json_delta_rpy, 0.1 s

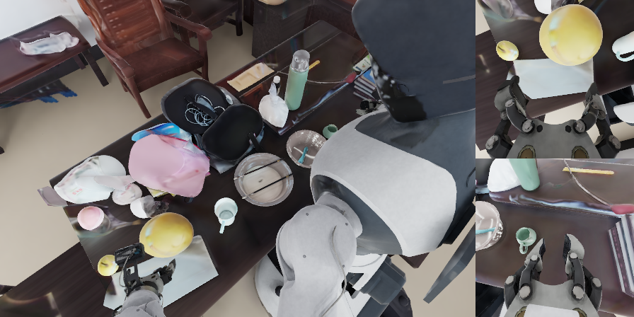R 230 -480 133, 86 14 -50, 17 -99 0, 35. L 245 542 174, 54 -20 -82, -34 -94 0, 116. Camera 15 410 982, 38 -33 -87, -65 -76 0

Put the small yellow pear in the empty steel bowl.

{"left": {"position": {"x": 5.8, "y": 12.9, "z": -4.7}, "rotation": {"roll": 0.3, "pitch": 0.2, "yaw": 1.8}, "grip": 0.91}}
